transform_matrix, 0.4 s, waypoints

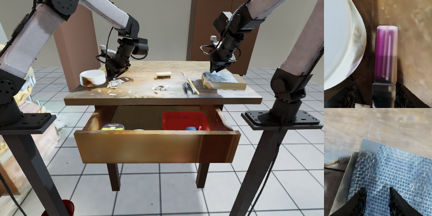R 318 -285 61, 53 9 -85, 14 -99 -1, 26. L 355 185 15, 24 50 -83, 87 -48 -4, 40. Camera -411 -3 286, 86 -6 -50, -5 -100 2
right matrix: 0.839 0.142 0.525 0.318 0.113 -0.990 0.087 -0.285 0.532 -0.013 -0.847 0.061; gripper: 0.026
left matrix: 0.425 0.874 0.235 0.355 0.718 -0.483 0.501 0.185 0.552 -0.044 -0.833 0.015; gripper: 0.040

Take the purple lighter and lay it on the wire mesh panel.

right matrix: 0.836 0.142 0.530 0.318 0.112 -0.990 0.088 -0.285 0.537 -0.015 -0.843 0.062
left matrix: 0.417 0.875 0.247 0.360 0.741 -0.484 0.465 0.180 0.526 -0.011 -0.850 0.010
